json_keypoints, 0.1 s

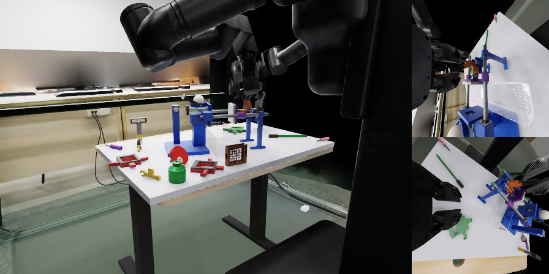R 467 -180 81, -33 50 -80, 93 34 -17, 23. L 352 -13 199, 55 -49 -68, 55 82 -15, 30. Camera -407 690 313, 79 -55 -26, -57 -82 0
{"right": {"points": [506.8, -239.8, 177.3, 447.8, -187.0, 84.6, 487.2, -172.6, 77.6]}, "left": {"points": [286.0, 45.9, 280.4, 365.2, 7.7, 195.1, 338.1, -33.2, 202.6]}}

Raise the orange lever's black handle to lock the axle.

{"right": {"points": [506.8, -239.9, 177.4, 447.6, -187.1, 84.8, 487.5, -172.5, 77.6]}, "left": {"points": [285.6, 46.1, 280.6, 364.8, 8.0, 195.1, 337.6, -33.2, 202.8]}}
